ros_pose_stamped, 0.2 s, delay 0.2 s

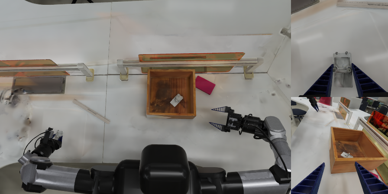R 312 -302 233, 25 91 -34, 96 -17 24, 71. L 209 638 74, 59 -5 -80, -25 -96 -12, 45. Camera 139 -10 1406, 24 6 -97, 1 -100 -6
right_pose: {position: {x: 0.3123, y: -0.3022, z: 0.2332}, orientation: {x: -0.580, y: -0.577, z: -0.499, w: 0.287}}
right_gripper: {position: 0.0711}
left_pose: {position: {x: 0.2088, y: 0.6382, z: 0.0740}, orientation: {x: -0.940, y: 0.138, z: -0.312, w: 0.019}}
left_gripper: {position: 0.0445}

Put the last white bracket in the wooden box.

right_pose: {position: {x: 0.3123, y: -0.3021, z: 0.2333}, orientation: {x: -0.580, y: -0.577, z: -0.499, w: 0.287}}
right_gripper: {position: 0.0720}
left_pose: {position: {x: 0.2404, y: 0.5819, z: 0.0629}, orientation: {x: -0.924, y: 0.150, z: -0.351, w: 0.000}}
left_gripper: {position: 0.0000}
